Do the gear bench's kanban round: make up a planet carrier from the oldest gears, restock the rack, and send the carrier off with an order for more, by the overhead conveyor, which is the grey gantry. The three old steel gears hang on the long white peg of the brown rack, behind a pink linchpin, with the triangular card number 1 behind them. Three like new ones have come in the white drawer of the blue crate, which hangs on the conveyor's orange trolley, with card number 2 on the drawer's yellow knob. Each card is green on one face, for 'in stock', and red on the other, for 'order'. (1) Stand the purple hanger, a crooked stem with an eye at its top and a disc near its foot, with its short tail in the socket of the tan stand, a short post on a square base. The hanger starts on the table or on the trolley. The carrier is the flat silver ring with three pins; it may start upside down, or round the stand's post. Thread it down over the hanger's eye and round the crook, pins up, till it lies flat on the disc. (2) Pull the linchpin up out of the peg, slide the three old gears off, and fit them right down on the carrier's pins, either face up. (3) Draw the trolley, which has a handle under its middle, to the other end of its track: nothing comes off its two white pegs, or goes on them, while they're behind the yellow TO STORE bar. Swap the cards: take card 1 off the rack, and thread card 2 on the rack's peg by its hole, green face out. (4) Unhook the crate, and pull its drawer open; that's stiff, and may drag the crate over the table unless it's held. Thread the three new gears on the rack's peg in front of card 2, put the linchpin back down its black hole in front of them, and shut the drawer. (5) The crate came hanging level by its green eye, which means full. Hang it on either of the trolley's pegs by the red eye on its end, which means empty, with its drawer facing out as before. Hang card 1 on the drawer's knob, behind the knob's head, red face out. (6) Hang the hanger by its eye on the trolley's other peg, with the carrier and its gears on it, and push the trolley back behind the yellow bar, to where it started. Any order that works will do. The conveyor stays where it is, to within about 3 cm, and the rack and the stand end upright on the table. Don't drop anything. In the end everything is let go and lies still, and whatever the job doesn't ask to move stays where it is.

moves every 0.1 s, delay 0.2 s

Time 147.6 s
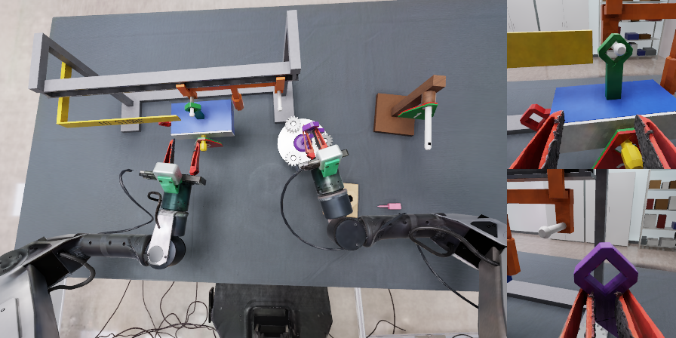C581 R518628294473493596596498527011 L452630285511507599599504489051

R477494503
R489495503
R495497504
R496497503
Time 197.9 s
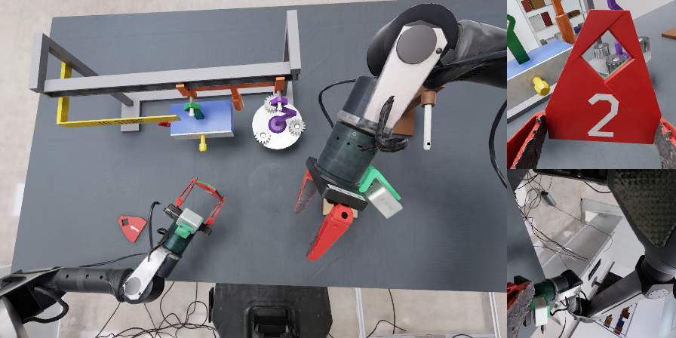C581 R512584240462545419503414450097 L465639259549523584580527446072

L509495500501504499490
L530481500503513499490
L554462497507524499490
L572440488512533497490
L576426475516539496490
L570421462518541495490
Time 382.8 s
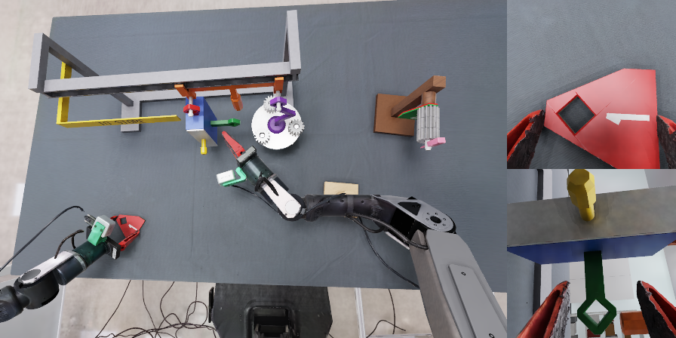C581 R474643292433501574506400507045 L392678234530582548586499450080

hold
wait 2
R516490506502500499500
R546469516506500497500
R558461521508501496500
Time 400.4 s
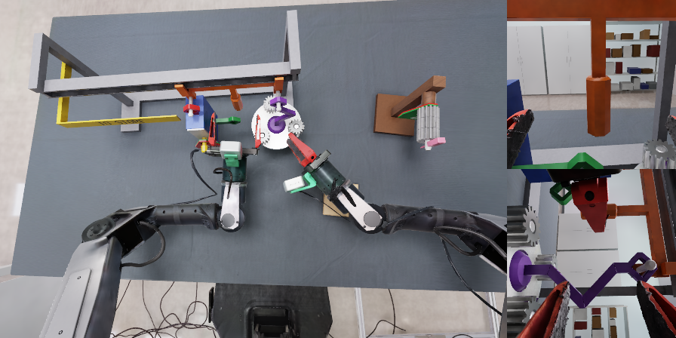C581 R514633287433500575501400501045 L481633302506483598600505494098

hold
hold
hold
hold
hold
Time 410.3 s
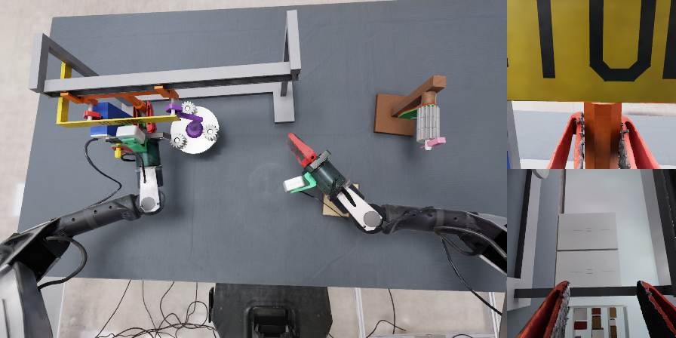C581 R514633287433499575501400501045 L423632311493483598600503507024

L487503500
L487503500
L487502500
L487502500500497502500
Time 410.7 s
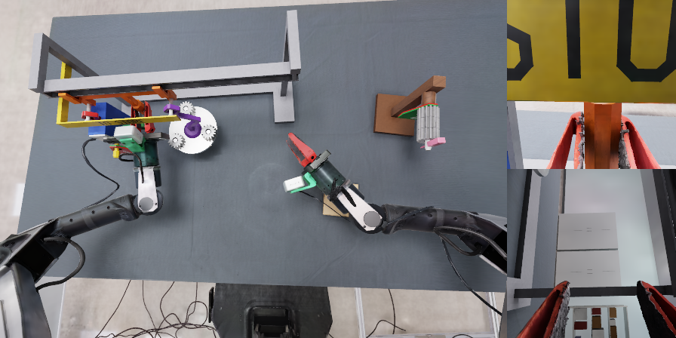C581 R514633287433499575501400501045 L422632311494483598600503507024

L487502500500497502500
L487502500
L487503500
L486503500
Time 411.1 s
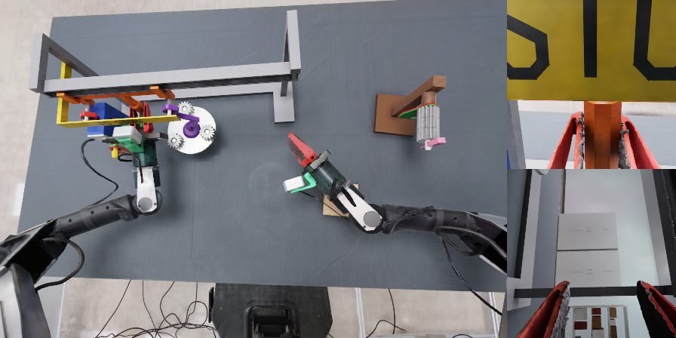C581 R514633287433499575501400501045 L421632311493482598600504508024

L486503500
L486502500
L487503500
L489503500
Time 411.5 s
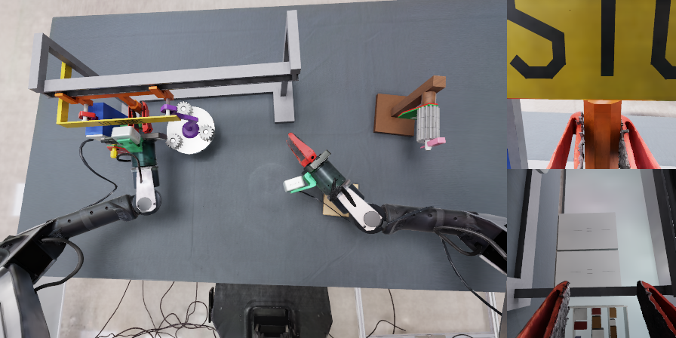C581 R514633287433499575501400501045 L420632311493482598600504508024

L490503501
L490503501
L490503500
L492502500
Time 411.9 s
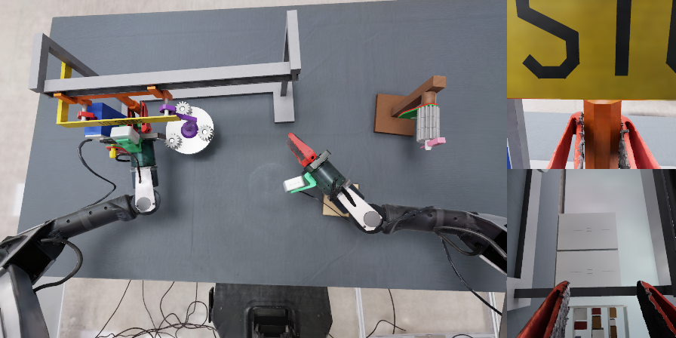C581 R514633287433499575501400501045 L419632311493482598600504508024

L494502500
L494502500
L494502500
L495501500
L495501500
L495501500499499500528
L495502500499499500528
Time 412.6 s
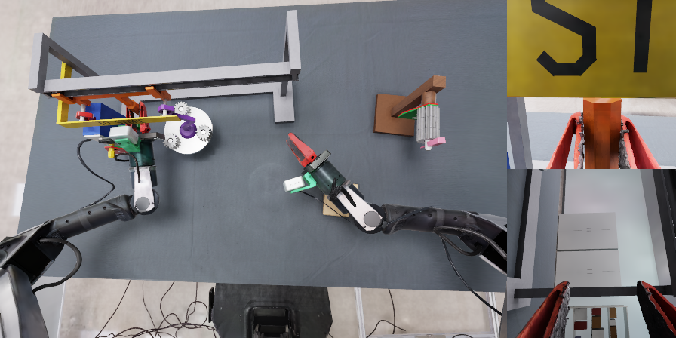C581 R514633287433499575501400501045 L419632311493482598600505508024

L500500500500500500515
L507499500
L507499500
L507499500
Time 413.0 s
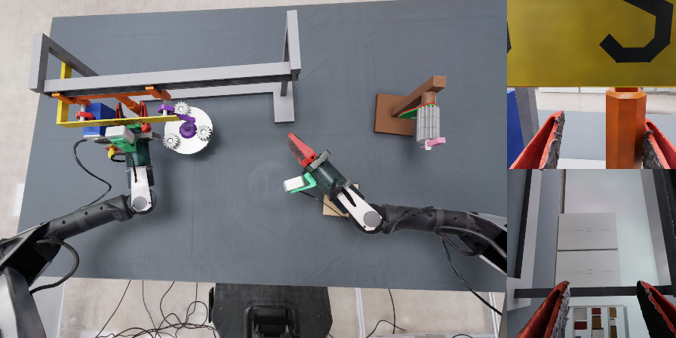C581 R514633287433499575501400501045 L415633311490483598599505511051

L507499500
L506498500
L504499500
L502499500
L502499500
hold
L502502489
L505506468
L506508461
L500508475
L497503492
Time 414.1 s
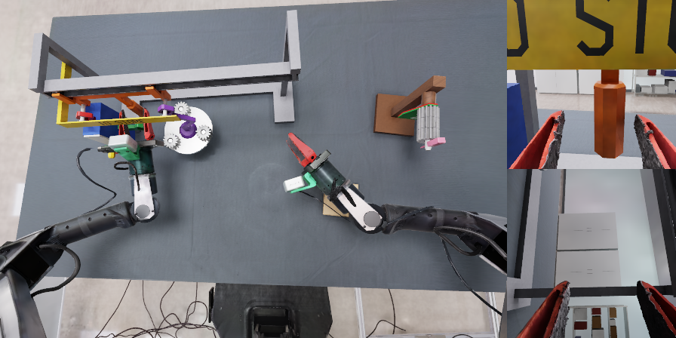C581 R514633287433499575501400501045 L418634302491483598599504510051

L498499499
hold
L500498500
L500498500
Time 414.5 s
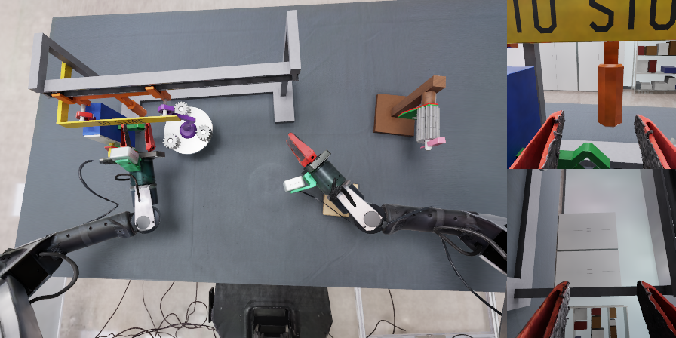C581 R514633287433499575501400501045 L418636300490484598599504510051

hold
hold
hold
hold
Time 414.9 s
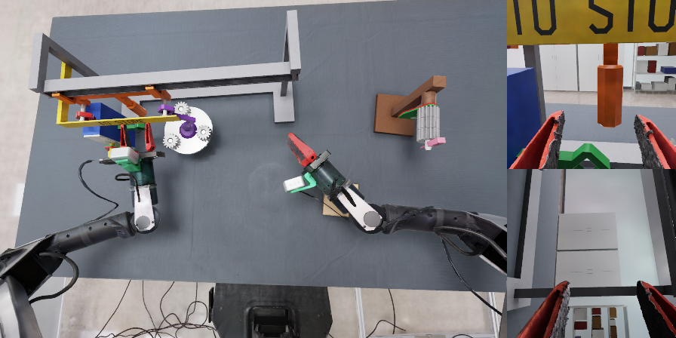C581 R514633287433499575501400501045 L418635300491484598599505510051

hold
hold
hold
hold
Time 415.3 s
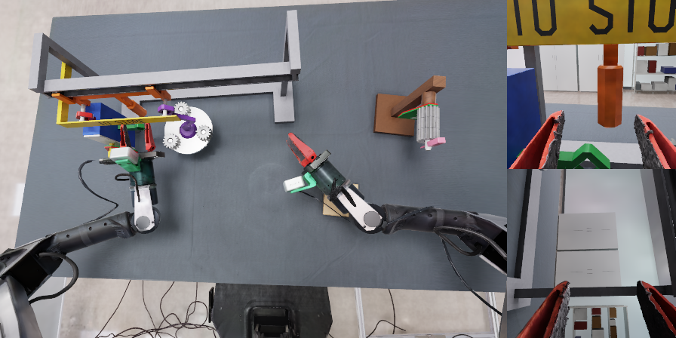C581 R514633287433499575501400501045 L418635300491484598599505510051

hold
hold
hold
hold
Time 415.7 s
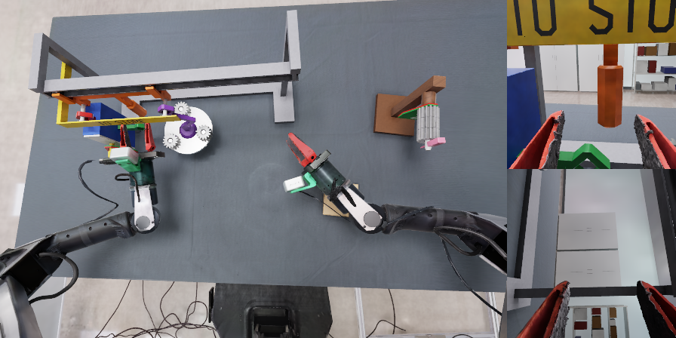C581 R514633287433499575501400501045 L418635300491484598599505510051

done
